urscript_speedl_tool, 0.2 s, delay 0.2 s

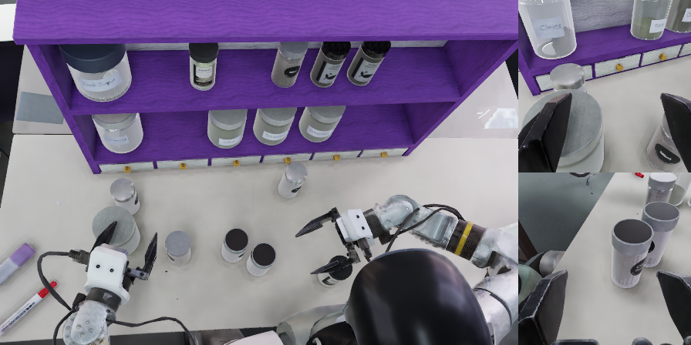R 191 754 183, -85 42 -33, -36 1 93, 64. L -107 729 200, 24 24 94, 97 0 -25, 64. Camera 859, 12 91 40, 99 -13 0

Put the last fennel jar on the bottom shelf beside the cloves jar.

speedl(in_tool([0.003, 0.030, 0.034, -0.15, -0.30, 0.08]), a=5) # right
rq_move(50) # right
speedl(in_tool([-0.063, -0.055, -0.040, -0.01, 0.06, 0.00]), a=5) # left
rq_move(54) # left
